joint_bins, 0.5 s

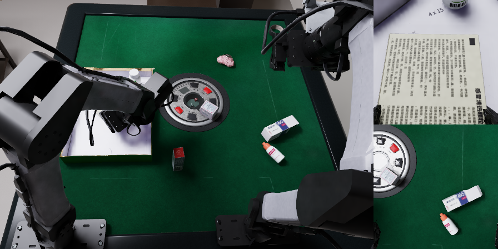R joints -13 76 95 -82 -5 -12, 277 -278 300, 46 -1 -89, -1 -100 0, 94. L joints -36 106 55 -31 -45 -77, 332 137 35, 50 50 -71, 70 -71 -1, 64. Camera -121 -1 704, 52 -9 -85, -5 -100 7

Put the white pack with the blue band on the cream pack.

128 128 128 128 128 128 255 128 128 128 128 128 128 255
